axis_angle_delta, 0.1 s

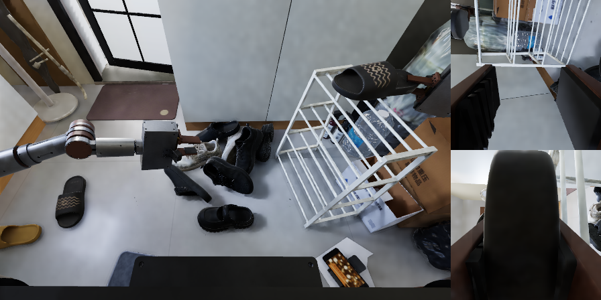R 705 -554 583, 39 92 1, 2 0 -100, 23. L 541 96 484, 30 -89 -35, -20 30 -93, 36. Base. Camera 153 -1 990, 59 0 -81, 0 -100 0

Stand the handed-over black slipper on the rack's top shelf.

right position: 0.1 0.0 -3.7; rotation: 0.12 0.97 -0.19 1.0; gripper: 0.0
left position: -0.2 4.9 -3.5; rotation: 0.15 0.24 0.96 4.0; gripper: 3.6
base: 0.0 0.0 0.0
